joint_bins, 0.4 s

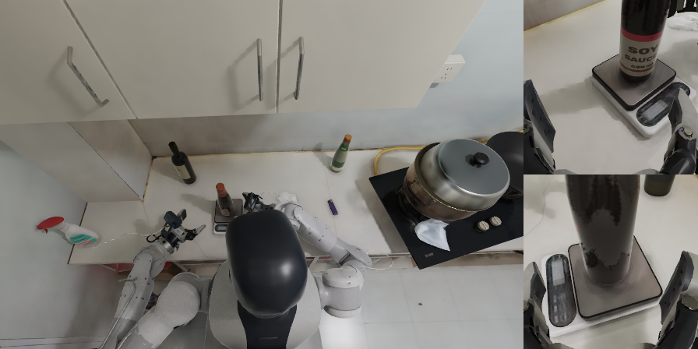R joints -63 -58 43 -116 -41 -14 35, 379 100 122, 30 93 -21, 95 -31 0, 103. L joints 152 -46 -127 -132 41 -32 1, 324 275 146, 76 -63 -15, -64 -77 1, 103. Camera -102 -12 1220, 50 0 -86, -3 -100 -2

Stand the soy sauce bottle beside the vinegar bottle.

144 95 114 156 116 133 132 188 128 128 128 128 128 128 128 210
